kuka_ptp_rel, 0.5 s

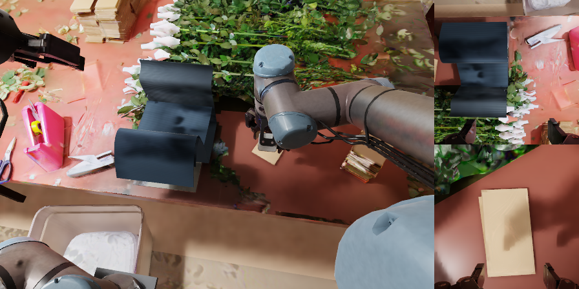R joints 108 -71 111 -129 -92 -130, 462 -17 57, -3 -3 -100, -52 -86 4, 74. L joints 72 -126 112 -103 -82 -14, 375 360 429, 48 -1 -88, 2 100 0, 87. Camera 71 2 757, 46 16 -87, 16 -98 -9

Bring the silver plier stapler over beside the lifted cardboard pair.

R: PTP_REL {A1 -0.56, A2 1.72, A3 1.44, A4 -4.32, A5 1.08, A6 -4.48}
R: GRIP(87.6)
